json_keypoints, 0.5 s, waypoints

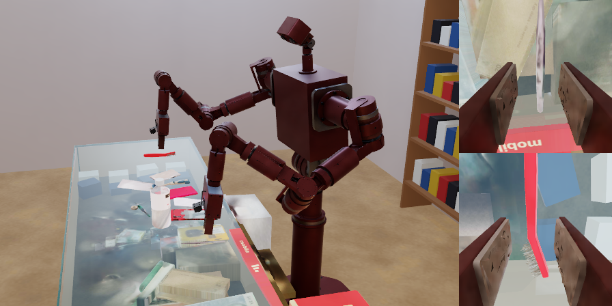R 501 -393 55, 10 -1 -100, -13 -99 0, 27. L 536 400 55, 12 -3 -99, -22 -97 0, 27. Camera 951 1743 806, -32 -88 -34, -94 34 0
{"right": {"points": [489.1, -392.0, 174.2, 503.8, -370.0, 54.8, 497.6, -416.3, 54.7]}, "left": {"points": [521.6, 403.5, 174.2, 531.2, 376.8, 55.2, 541.7, 422.5, 55.1]}}

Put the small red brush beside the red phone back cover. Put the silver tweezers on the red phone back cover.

{"right": {"points": [489.1, -390.0, 139.3, 502.0, -368.3, 19.7, 495.7, -414.6, 19.7]}, "left": {"points": [518.0, 399.2, 137.1, 527.5, 373.8, 18.0, 537.8, 417.8, 18.1]}}
